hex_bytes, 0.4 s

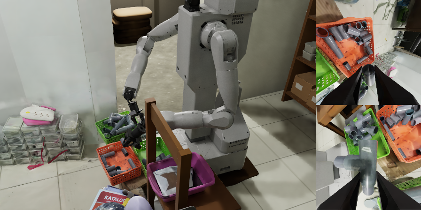R -121 1214 1543, 35 80 -48, -93 36 -8, 38. L -197 1196 1318, -65 75 -9, -72 -65 -24, 30. Base. Camera 1411, 0 56 83, 100 0 0

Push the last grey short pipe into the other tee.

8CF83789780A7FC7EFFFF7B969B5D86E97829A8FFF800800800
